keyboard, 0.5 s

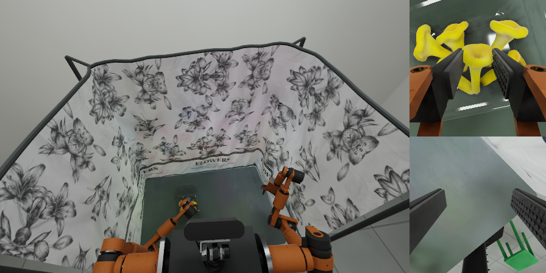R 396 1127 475, -1 100 -2, 74 0 -68, 73. L -153 1319 496, -3 96 29, 99 7 -15, 32. Camera 1347, -2 74 67, 100 2 0

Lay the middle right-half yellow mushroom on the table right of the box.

L> a1 r26 s2 x5
